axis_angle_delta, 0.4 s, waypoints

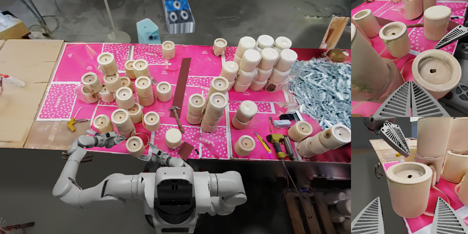R 356 221 91, 45 78 -43, 86 -50 -1, 118. L 429 365 153, 38 -53 -76, -90 -41 -16, 0. Camera -133 3 1525, 47 -1 -88, -2 -100 0

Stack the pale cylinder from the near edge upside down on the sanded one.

right position: 1.9 3.1 -2.3; gripper: 12.0
left position: 0.2 0.3 -4.7; rotation: 0.86 -0.20 0.46 1.2
